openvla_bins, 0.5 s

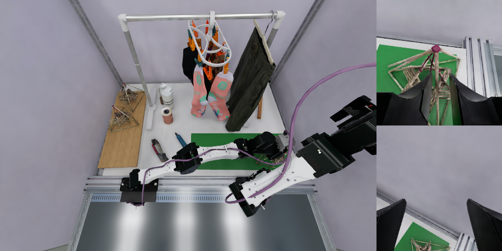R 535 -7 447, 88 -39 26, 47 76 -45, 86. L 466 135 745, 98 8 20, 6 80 -59, 24. Camera 865, -3 -49 -87

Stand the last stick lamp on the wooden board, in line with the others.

128 128 128 128 128 128 255 128 128 129 128 127 129 0
